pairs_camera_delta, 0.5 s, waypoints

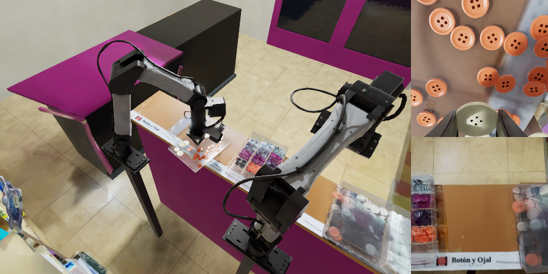R 366 7 657, 28 27 92, 80 46 -38, 98. L -29 14 1012, -1 65 76, -32 72 -61, 27. Camera 827, 0 -65 -76

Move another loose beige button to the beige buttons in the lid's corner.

R: position x=+0 y=+0 z=+0 | L: position x=-36 y=+30 z=-19 rotation rx=+0.0 ry=-3.7 rz=-6.8 grip=-5
